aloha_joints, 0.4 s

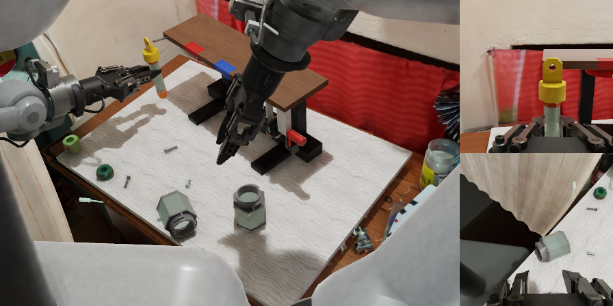R joints 90 52 -119 108 80 -15 -57, 385 -67 233, -7 49 -87, 99 15 0, 43. L joints 150 39 -95 -82 -88 -11 11, 700 127 152, 71 -67 -21, -68 -73 1, 20. Camera -123 -199 736, 69 16 -70, 12 -99 -12
[2.625, 0.676, -1.657, -1.426, -1.534, -0.200, 0.185, 0.22, 1.567, 0.899, -2.085, 1.880, 1.396, -0.264, -1.000, 0.48]

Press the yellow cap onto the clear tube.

[2.618, 0.705, -1.659, -1.406, -1.544, -0.167, 0.184, 0.08, 1.567, 0.899, -2.085, 1.880, 1.396, -0.264, -1.000, 0.49]
